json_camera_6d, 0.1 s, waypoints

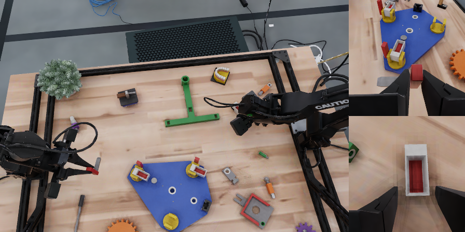R 249 -7 948, -27 -3 96, 80 -56 21, 40. L -236 147 727, 80 35 49, -13 90 -42, 10. Camera 884, -2 -41 -91
{"right": {"position": [0.249, -0.007, 0.948], "rotation": [-0.532, -0.828, -0.176, 0.801, -0.560, 0.210], "gripper": 0.040}, "left": {"position": [-0.236, 0.147, 0.727], "rotation": [0.587, -0.268, -0.764, -0.133, 0.899, -0.418], "gripper": 0.010}}

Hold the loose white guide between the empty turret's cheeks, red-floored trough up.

{"right": {"position": [0.249, -0.006, 0.949], "rotation": [-0.532, -0.828, -0.177, 0.801, -0.560, 0.209], "gripper": 0.012}, "left": {"position": [-0.237, 0.148, 0.727], "rotation": [0.586, -0.270, -0.764, -0.130, 0.899, -0.418], "gripper": 0.000}}
